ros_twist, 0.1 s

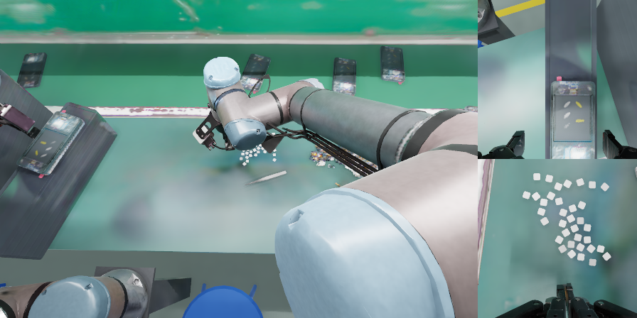R 448 33 41, -1 0 -100, -99 -14 1, 4. L 359 495 263, 0 0 -100, 31 95 0, 88. Camera 71 -16 754, 41 2 -91, 2 -100 -1

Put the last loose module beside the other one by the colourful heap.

right_twist: {linear: {x: 0.000, y: 0.000, z: 0.000}, angular: {x: 0.00, y: 0.00, z: 0.00}}
right_gripper: {position: 0.000}
left_twist: {linear: {x: 0.000, y: 0.000, z: 0.000}, angular: {x: 0.00, y: 0.00, z: 0.00}}
left_gripper: {position: 0.088}
